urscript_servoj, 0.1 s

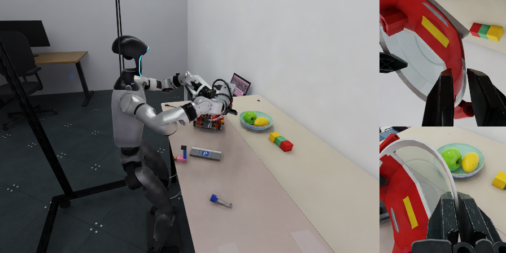R joints -69 -70 33 19 65 34 38, 408 -160 229, 67 64 -37, 68 -73 -4, 3. L joints -77 35 -35 14 72 -47 -28, 388 -47 198, 57 -70 -43, 51 71 -49, 15. Camera 69 -845 587, 20 83 -53, 97 -23 0
servoj([-1.2082, -1.2299, 0.5823, 0.3301, 1.1428, 0.6016, 0.6565]) # right
rq_move(245) # right
servoj([-1.3517, 0.6123, -0.6086, 0.2466, 1.2534, -0.8241, -0.4916]) # left
rq_move(209) # left

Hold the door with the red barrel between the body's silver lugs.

servoj([-1.2057, -1.2292, 0.5767, 0.3303, 1.1514, 0.5965, 0.6682]) # right
rq_move(255) # right
servoj([-1.3488, 0.6122, -0.6103, 0.2459, 1.2613, -0.8070, -0.4999]) # left
